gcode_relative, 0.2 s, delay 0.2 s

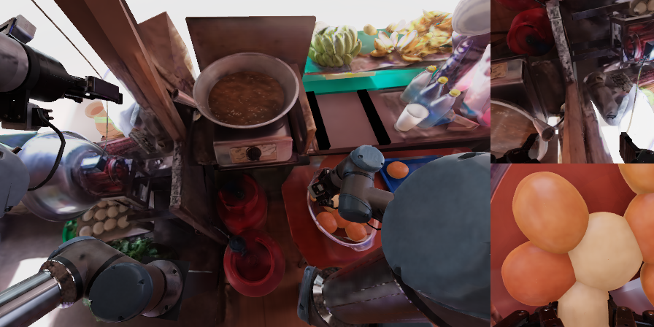R 366 -210 49, 0 18 -98, -100 1 0, 50. L 374 371 513, 49 1 -87, -1 100 1, 87. Camera 73 2 843, 45 9 -89, 11 -99 -5

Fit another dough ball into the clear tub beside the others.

T1 G91 G1 X4.8 Y-10.5 Z37.9 A-1.7 B-0.4 C3.6 S63.2
T2 G91 G1 X0.0 Y0.0 Z0.0 A0.0 B0.0 C0.0 S87.6
